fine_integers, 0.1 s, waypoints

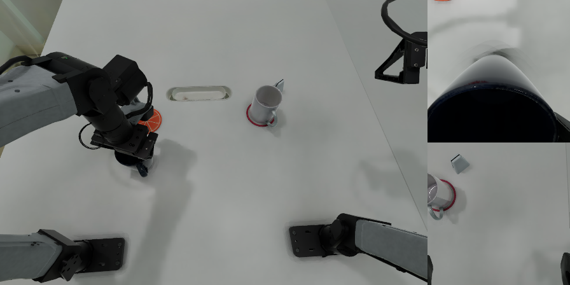R 274 -364 309, 46 -2 -89, -2 -100 1, 98. L 238 180 96, -5 2 -100, -33 -95 0, 87. Camera 50 -5 560, 39 -4 -92, -6 -100 2
27371,-36375,30872,30409,-292,7349,9820,23843,18009,9650,-30828,5181,886,8712

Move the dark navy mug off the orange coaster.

27373,-36369,30878,30411,-293,7352,9820,23887,17439,9729,-31028,5312,88,7620
